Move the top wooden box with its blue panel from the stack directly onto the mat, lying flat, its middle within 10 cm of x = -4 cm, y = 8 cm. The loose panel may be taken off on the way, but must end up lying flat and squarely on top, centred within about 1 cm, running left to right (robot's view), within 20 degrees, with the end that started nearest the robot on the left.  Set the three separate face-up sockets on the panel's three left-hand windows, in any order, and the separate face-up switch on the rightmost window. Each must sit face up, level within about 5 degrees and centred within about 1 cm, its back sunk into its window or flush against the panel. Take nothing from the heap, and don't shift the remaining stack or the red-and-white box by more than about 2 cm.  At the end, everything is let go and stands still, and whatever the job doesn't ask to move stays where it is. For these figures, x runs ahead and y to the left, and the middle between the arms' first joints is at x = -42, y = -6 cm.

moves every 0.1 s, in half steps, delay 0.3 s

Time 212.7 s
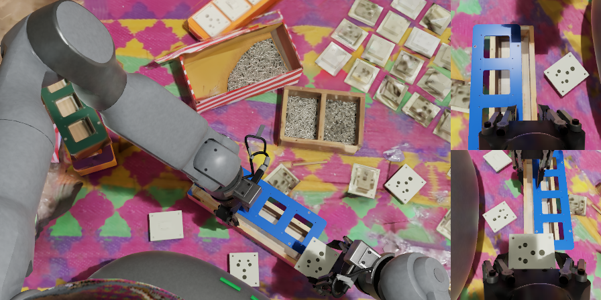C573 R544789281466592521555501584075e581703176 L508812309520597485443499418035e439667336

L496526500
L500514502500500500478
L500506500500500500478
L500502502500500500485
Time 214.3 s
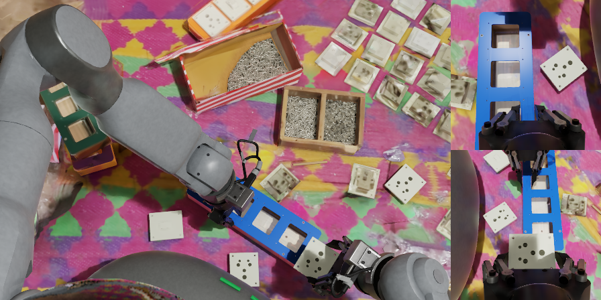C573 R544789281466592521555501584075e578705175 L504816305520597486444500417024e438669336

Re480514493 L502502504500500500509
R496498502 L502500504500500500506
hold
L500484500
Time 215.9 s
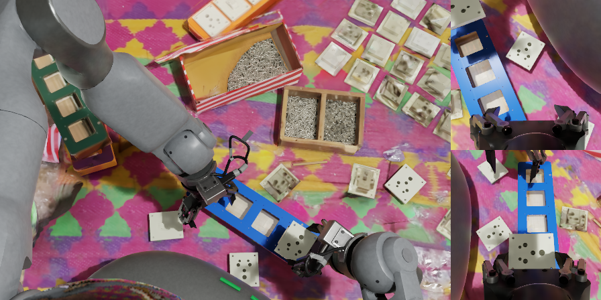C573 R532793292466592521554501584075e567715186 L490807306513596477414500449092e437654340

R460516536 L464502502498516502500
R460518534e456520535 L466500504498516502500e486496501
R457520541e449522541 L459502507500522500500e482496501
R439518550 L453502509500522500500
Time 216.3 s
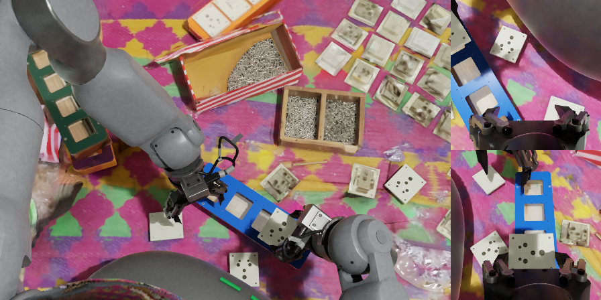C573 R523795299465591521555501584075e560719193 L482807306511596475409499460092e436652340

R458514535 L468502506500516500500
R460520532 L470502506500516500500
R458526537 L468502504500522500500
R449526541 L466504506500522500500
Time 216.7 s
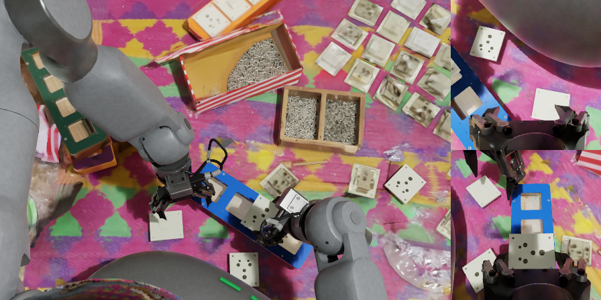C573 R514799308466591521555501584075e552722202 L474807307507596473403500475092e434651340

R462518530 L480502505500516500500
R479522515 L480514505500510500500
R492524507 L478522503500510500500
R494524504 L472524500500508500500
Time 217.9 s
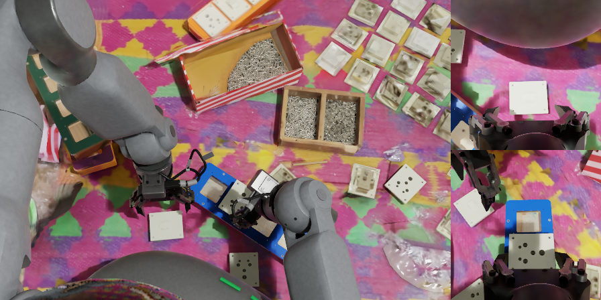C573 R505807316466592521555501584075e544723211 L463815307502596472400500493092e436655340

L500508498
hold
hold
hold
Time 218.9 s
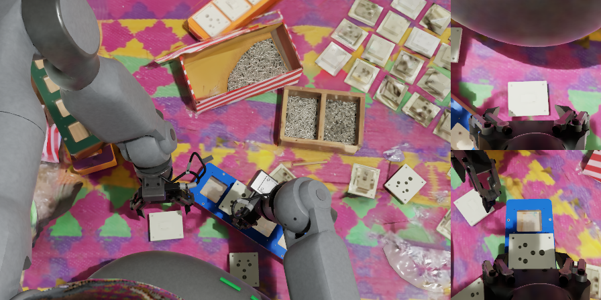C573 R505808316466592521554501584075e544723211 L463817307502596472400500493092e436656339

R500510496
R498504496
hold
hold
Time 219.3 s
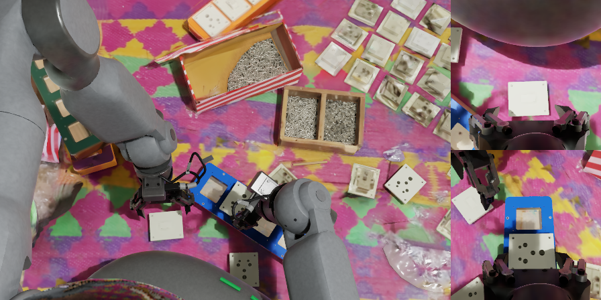C573 R506810316466592521554501584075e543723211 L463817307502596472400500493092e436657339

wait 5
R500504500
R500508500
R498510498
R498512498
R498510498
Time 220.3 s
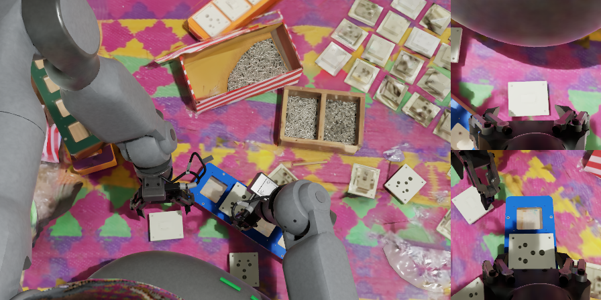C573 R505810316466592521555501584075e543723211 L463817307502596472400500493092e436657339

R500510498
R500508500500500500514
R500506498500500500509e514496505
R498504498500500500507e514496503
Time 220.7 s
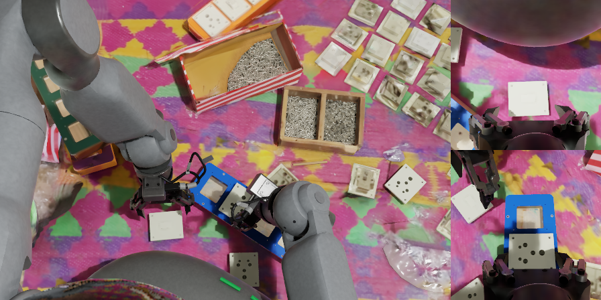C573 R505811316466592521555501584075e543723211 L463817307502596472400500493092e436657339

R506506496
R506504496
R506502498
R504502498
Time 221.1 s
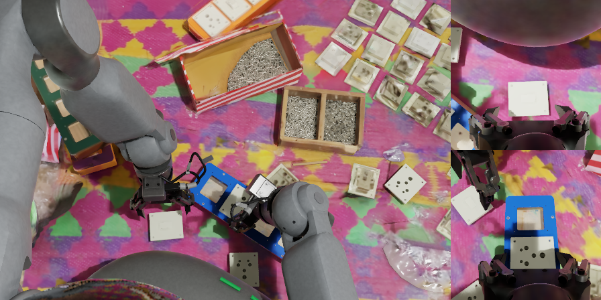C573 R504812316465591521555501583083e544723211 L463817307502596472400500493092e436657339

hold
hold
hold
hold
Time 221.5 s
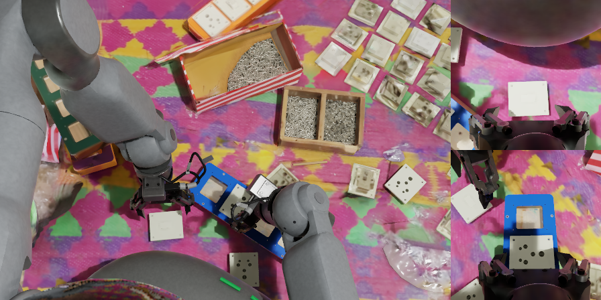C573 R505812316466592521555501584083e544723211 L463817307502596472400500493092e436657339

hold
R500484500
R500470500500502500500
R510458507506514504500 L498508494
R520456507507522508500 L497516488500498500500
R540474505507530510500 L495528484
R553484511511536509500 L497536486
R566494508511538509500 L499532490
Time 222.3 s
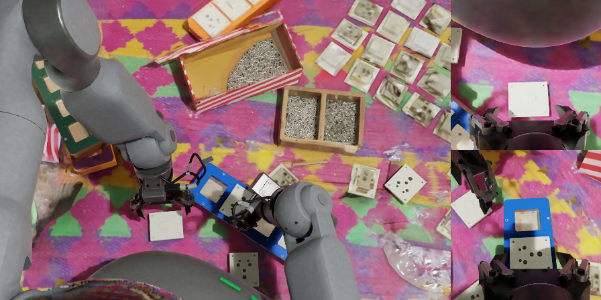C573 R507806315465590525561502579083e544724207 L463818306502596472400500493092e437658339

R572496507511538511500 L500524496
R579496511513538509500 L500512502500498500460
R578498509514538507500 L500504502500498500460
R578496509512538507500 L500500502500498500467
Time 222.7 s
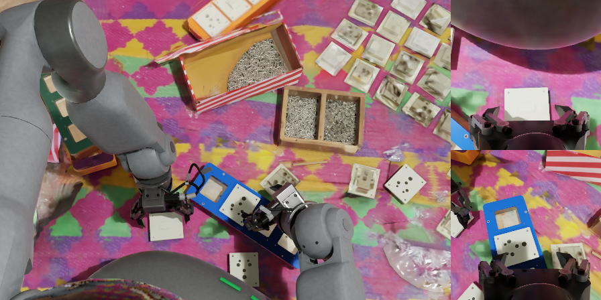C573 R519804317467585541579501561083e541725197 L463824303502596472400500492092e438663338

R575494513512538507500e480502473 L500500500500498500475
R545494511508524504500e495500484 L498500500500498500475
R544498503504524500500 L498484502500498502475
R558498506504534500500 L498468502
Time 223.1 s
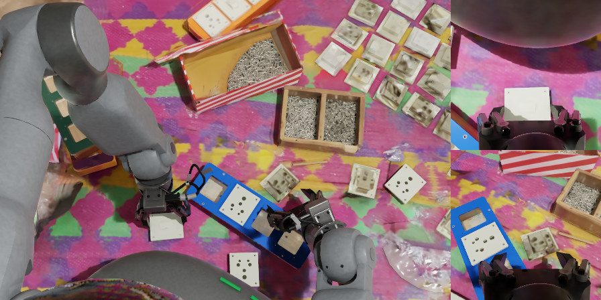C573 R535804319477580556593501537083e535726189 L463825303503596472400500492075e438663338

R558496508504536502500 L506446500500490500490
R551494511504532502500e482502499 L506432496500482500490e447448513
R546494509504526502500e496500498 L506432492500482500490e443452508
R552498505502528500500 L533442488498478498490
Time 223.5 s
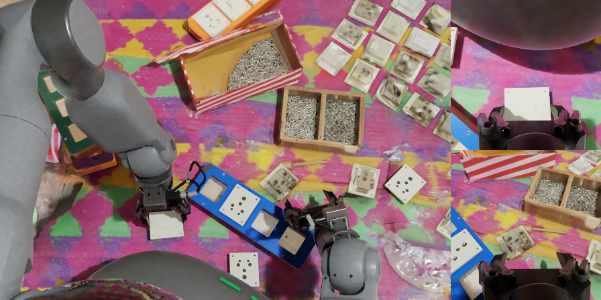C573 R546804320490578561599500516083e531727188 L463817304503596472401499486075e434658339

R566500506504536500500 L555450487498474498490
R538500504504526502500e492500503 L543468493500484498490
R532502502502522502500e506500500 L547486491500484500490
R544504501500522498500 L559496490500478500490
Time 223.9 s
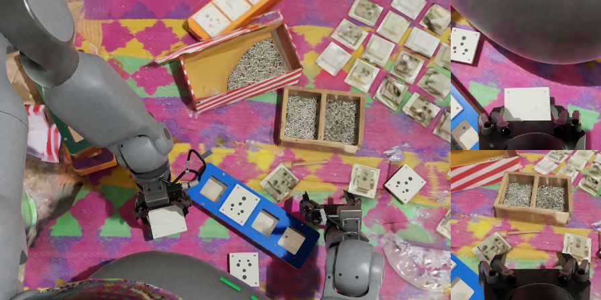C573 R556804321502577564600500497083e529727188 L469808303507596473404499472075e428653340

R546500505502524498500 L573496489500480498490
R542498507502526500500 L571498490500482500490
R540500507504526502500e501500512 L571500490500480500490
R542500507504528502500e511500511 L577500491500480500490e514530495
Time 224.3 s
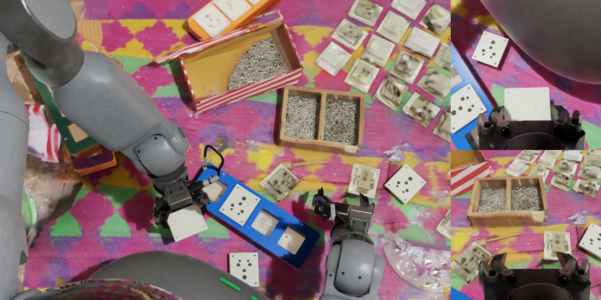C573 R564804321512576564598500481083e527727190 L480805301511596474409500459075e430654340

R528502500500514498500 L544500495500488500490e502522496
R532502504494512502500 L548498495500488498490
R550500507490518505500 L559500494500482500490
R567494512490522505500e545496545 L579498489500480498490
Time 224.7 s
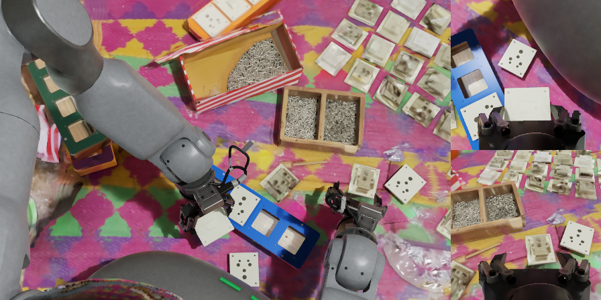C573 R572804322523575562594501465083e526727194 L493805299514596476414500449075e434658339

R540498507494514504500e551496519 L548500495500488498490
R544502499490510501500 L546500495500488500490
R550508499488516505500 L558502496500482502490
R578498503484518501500 L581498489500480498490
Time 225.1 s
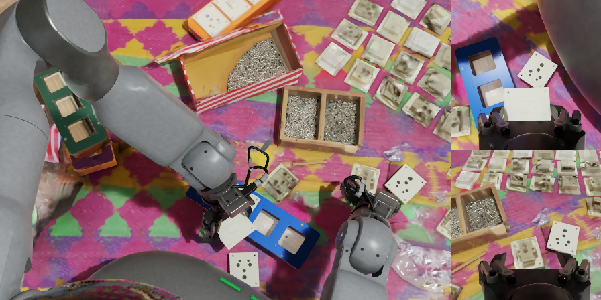C573 R582803324527579555589501454083e533726200 L504805298518596477421500439075e438662338

R546504499490510501500e573476525 L546500497500488498490
R536506498490510501500 L544500495500488500490
R538512494488516505500 L558500496500482502490
R544502507490518507500 L575498489500482498490
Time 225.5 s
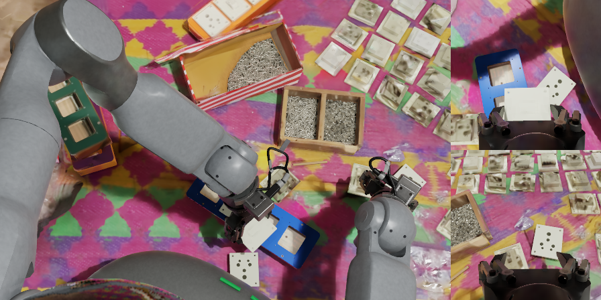C573 R591803325529584546583502444083e550722206 L516805297520596479428500431075e443666336

R528502508494512506500e536478534 L548500495500488498490
R520518501494510504500 L534504496500490500490
R520528497492510503500 L534506498500488500490e533504492
R516528501494510506500 L536506496500488500490e537502492
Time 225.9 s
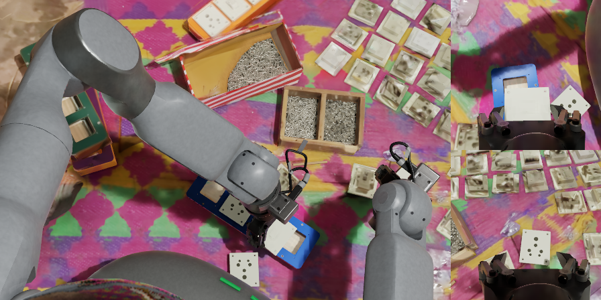C573 R598804326529588537576502435083e556719213 L527805295522596482436500423075e448670334

R510520507496508506500e522480531 L526506502502492500490
R506516504496506504500e531478524 L518504503502494500490
R512514499 L512508499
R506518496498502500500 L510510499e526494496
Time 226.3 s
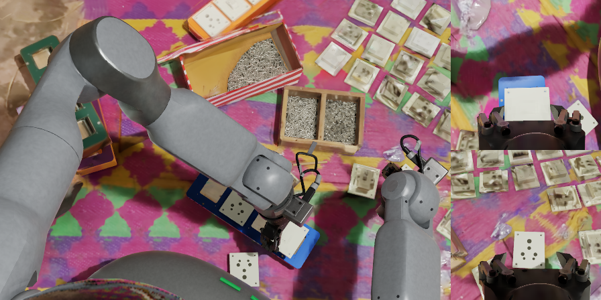C573 R601809326528591531571502430083e560715219 L533807295523596484443500418075e453671333

R502518498 L508512499e528490496
R500514506498502502500e519482519 L506512502
R497514508e523478523 L506512504
R508508501 L504508500
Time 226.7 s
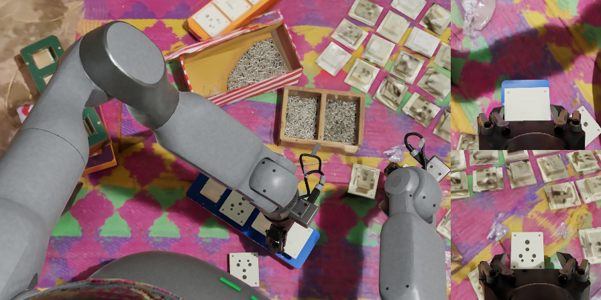C573 R603812325528591529570501429083e563713222 L535808294523596484444500417075e456672332

R503510492 L502504498
R500504498 Le510494501
Le510492501
hold
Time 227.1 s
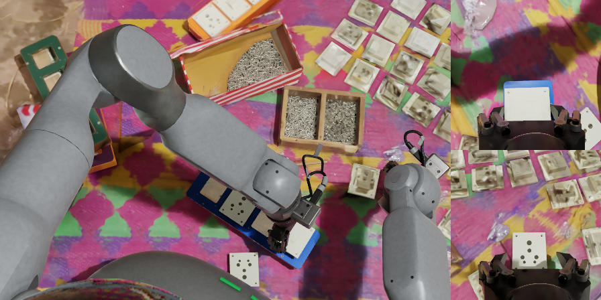C573 R603814326528592528570501429083e565711225 L536810295523596484444500417075e458672331

hold
hold
hold
hold
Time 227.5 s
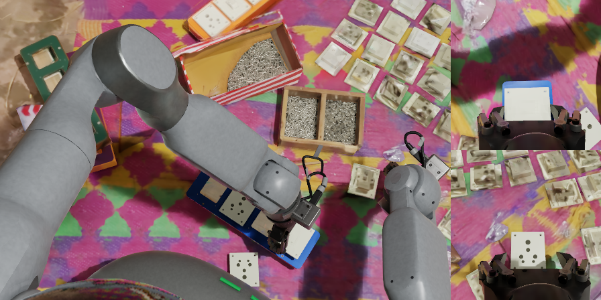C573 R603814326528592529570501429083e565711225 L536810295523596484443500417075e459672331

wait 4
L500504498
L500510496
L498512496
L496514496
L498508498
L498504496
hold
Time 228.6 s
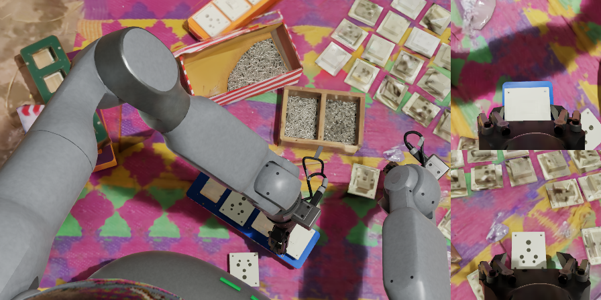C573 R603814326528592529570501429083e565711225 L536812294523596484444500417075e460672330

hold
L498502498
L498502498
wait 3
L498500500
L498500498
L498502498
L496502498
hold
hold
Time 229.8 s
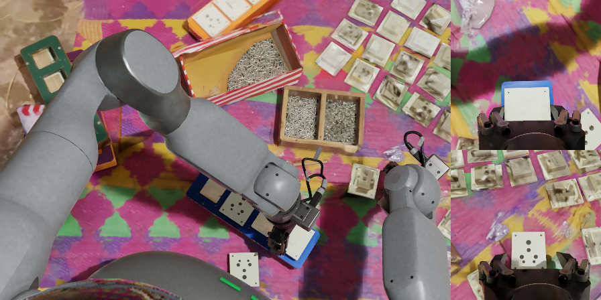C573 R603814326528592529570501429083e565711225 L536812294523596484443500417075e460673330

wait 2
L500502500
L500506502
L500510502
L502512500
L502510498
L502510500
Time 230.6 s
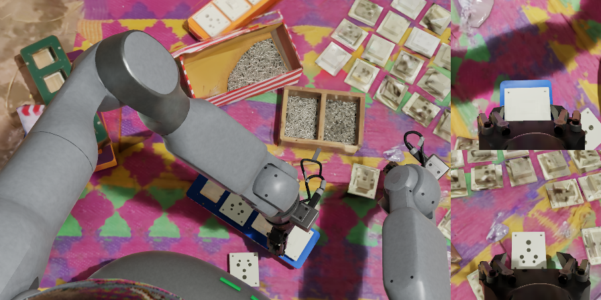C573 R603814326528592529570501429083e565711225 L535814294523596484444500417075e460674330

L502506500500500500514
L502502500500500500509
L502500500500500500507
hold
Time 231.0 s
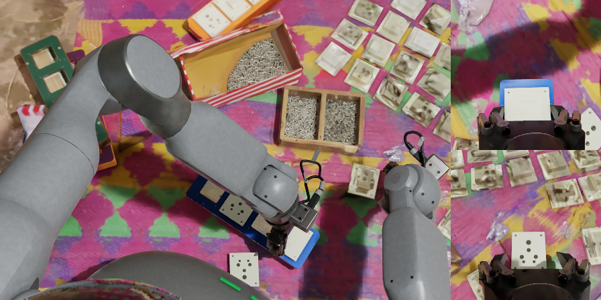C573 R603814326528592529570501429083e565711225 L535815294523596484444500417079e460674329

hold
hold
hold
L500488498
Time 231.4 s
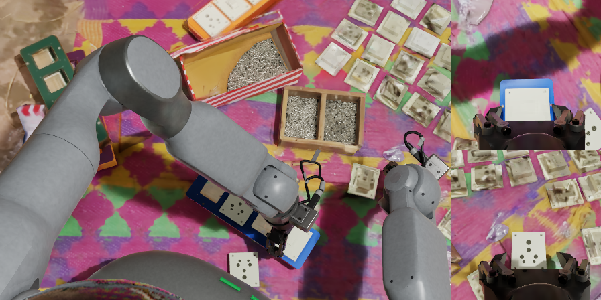C573 R603814326528592529570501429083e565711225 L536815294523596484444500417083e460674329

L500474498500502500500
L496462498500514500500
L492460497500526500500
L482472495500532500500
L477484490500534500500
L469494486500536500500
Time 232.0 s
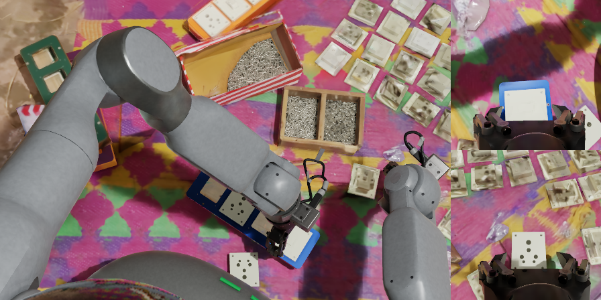C573 R603814326528592529570501429083e565711225 L534809293521596481434500425083e461669331

L465498486500538500500
L459500483500538500500
L457498483500536500500e490494505
L455498481500536502500e486500505
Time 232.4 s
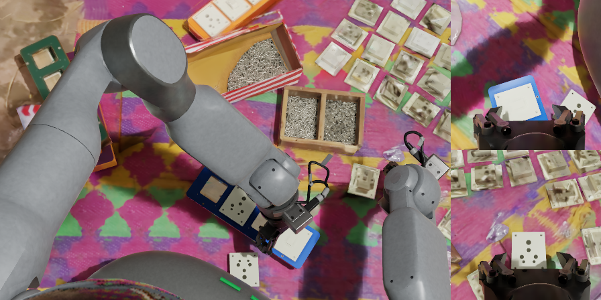C573 R603814326528592529570501429083e565711225 L528807290516596476417500445083e463664332

L457498479498534500500
L459498477498536500500
L457500483500538502500
L469502484500538500500e504500498
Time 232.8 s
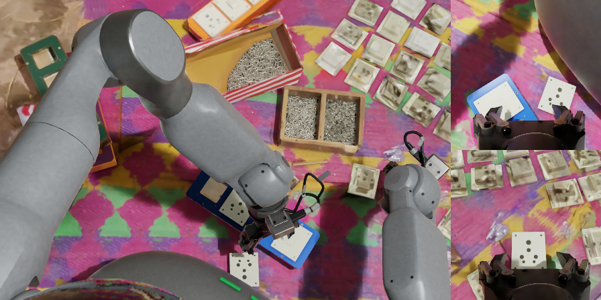C573 R603814326528592529570501429083e565711225 L519807287509596473405500469083e464662333

L473504488500536500500e498508498
L477516485500522500500
L481522487500512500500
L481524487500506500500
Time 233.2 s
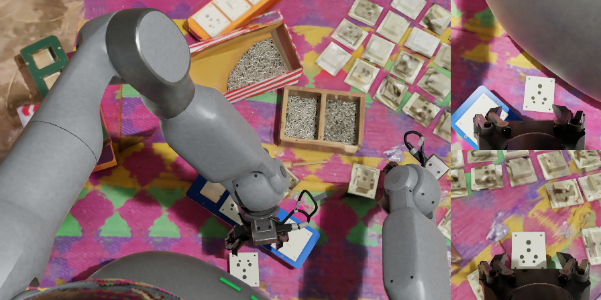C573 R603814326528592529570501429083e565711225 L512808284502596472400500492083e465661333

L486518493500504500500e480526499
L492512494e476526500
L498510496
L502512500
